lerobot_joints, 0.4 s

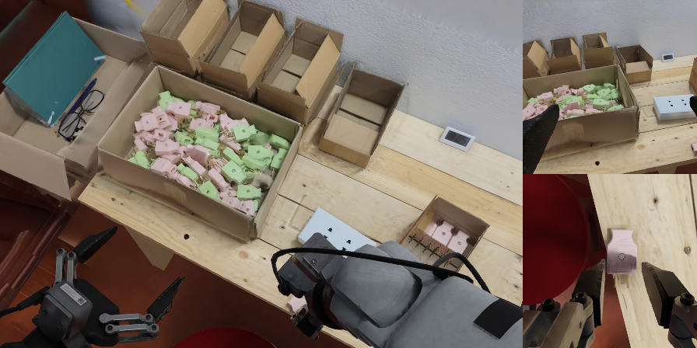R joints 25 79 -106 74 84 -31 -13, 479 6 29, 5 16 -99, 97 -25 0, 33. L joints 101 -64 -26 -126 -19 8 -7, 417 202 232, 94 -16 -30, -17 -99 0, 100. Camera 318 3 837, 38 19 -91, 45 -89 0
{"right_j1.pos": 25.3, "right_j2.pos": 79.0, "right_j3.pos": -106.1, "right_j4.pos": 74.0, "right_j5.pos": 84.4, "right_j6.pos": -31.4, "right_j7.pos": -13.1, "right_grip.pos": 33, "left_j1.pos": 100.8, "left_j2.pos": -64.4, "left_j3.pos": -26.0, "left_j4.pos": -126.2, "left_j5.pos": -19.2, "left_j6.pos": 7.7, "left_j7.pos": -7.1, "left_grip.pos": 100}

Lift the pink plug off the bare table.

{"right_j1.pos": 24.0, "right_j2.pos": 79.6, "right_j3.pos": -106.4, "right_j4.pos": 72.7, "right_j5.pos": 84.1, "right_j6.pos": -30.8, "right_j7.pos": -13.0, "right_grip.pos": 33, "left_j1.pos": 100.8, "left_j2.pos": -64.4, "left_j3.pos": -26.0, "left_j4.pos": -126.2, "left_j5.pos": -19.2, "left_j6.pos": 7.7, "left_j7.pos": -7.1, "left_grip.pos": 100}
